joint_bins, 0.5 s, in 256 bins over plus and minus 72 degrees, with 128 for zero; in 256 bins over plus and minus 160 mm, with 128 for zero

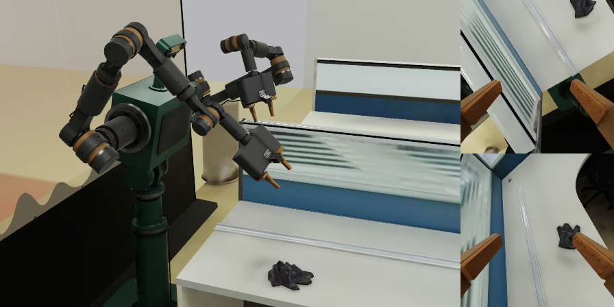R joints 63 83 104 106 26 -8 -5, 577 -214 324, 68 19 -71, -20 -88 -43, 72. L joints -40 80 -20 -104 -104 103 -67, 406 160 389, 32 -9 -94, -53 -84 -9, 72. Base. Camera 951 -1670 939, -33 88 -34, 94 35 0

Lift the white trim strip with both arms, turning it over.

117 176 96 83 141 190 137 255 134 140 137 132 131 120 114 255 128 128 128
